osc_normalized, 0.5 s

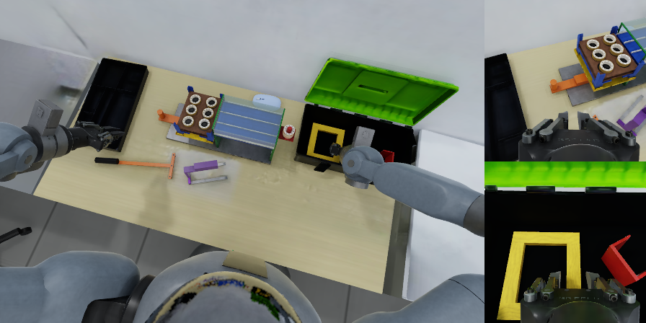R 553 -237 22, 50 -1 -87, 0 -100 1, 38. L 346 423 232, 54 -20 -82, -34 -94 1, 15. Camera 124 8 948, 30 8 -95, 25 -97 0

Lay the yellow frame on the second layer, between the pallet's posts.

[0.026, -0.004, -0.048, 0.000, 0.000, 0.000, 0.27, 0.000, 0.000, 0.000, 0.000, 0.000, 0.000, 0.70]
